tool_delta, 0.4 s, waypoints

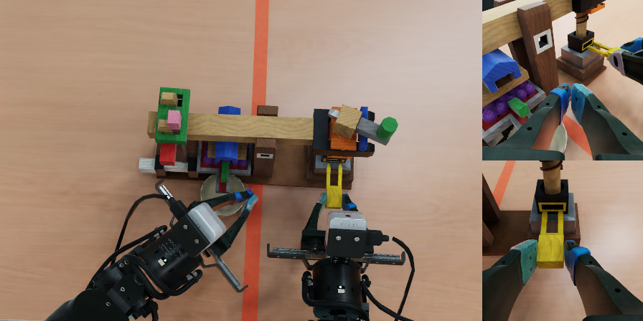R 119 854 202, 5 33 94, 100 1 -6, 20. L 9 833 200, 76 16 63, 62 10 -77, 0. Camera 914, 0 96 29, 100 0 0

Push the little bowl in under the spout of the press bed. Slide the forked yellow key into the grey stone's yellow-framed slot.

R502500501500501500480 L500502500499500500500
